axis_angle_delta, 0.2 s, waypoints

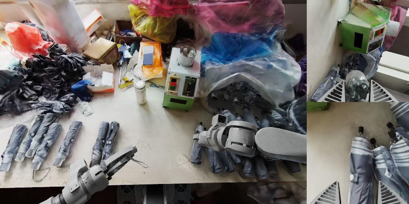R 410 -237 90, 21 -2 -98, -31 -95 -5, 59. L 334 104 207, 61 -76 -21, 33 0 95, 37. Camera 242 16 798, 48 -2 -88, -2 -100 1

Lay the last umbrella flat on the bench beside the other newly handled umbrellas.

right position: -1.1 0.5 -3.1; rotation: -1.00 0.02 0.00 3.0; gripper: 5.5
left position: 0.0 0.0 0.0; rotation: 0.69 -0.49 0.54 0.1; gripper: 0.0
